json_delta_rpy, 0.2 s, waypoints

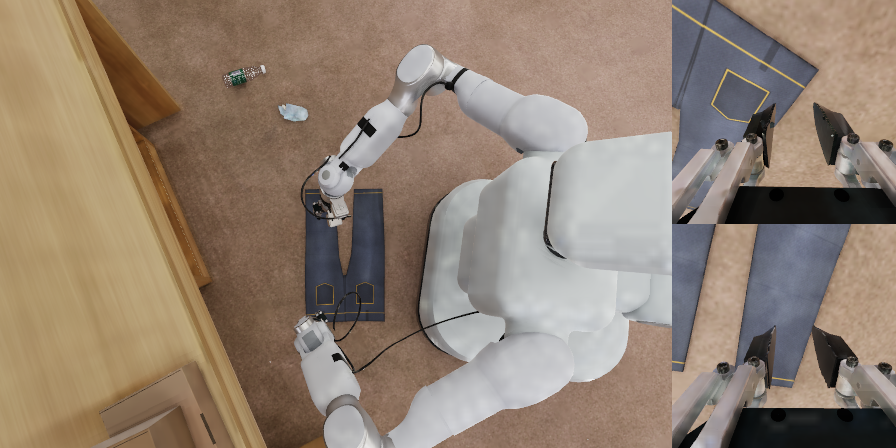R 453 -83 124, 12 21 -97, 86 47 21, 32. L 425 259 95, 13 -12 -98, 71 71 1, 35. Camera 363 163 1441, 3 -17 -98, -98 -19 0

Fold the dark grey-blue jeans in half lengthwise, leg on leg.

{"right": {"position": {"x": 27.3, "y": -29.8, "z": -7.7}, "rotation": {"roll": 1.0, "pitch": 2.0, "yaw": -5.9}, "grip": 0.33}, "left": {"position": {"x": 1.4, "y": -6.2, "z": 1.1}, "rotation": {"roll": 0.5, "pitch": -1.0, "yaw": -6.0}, "grip": 0.36}}
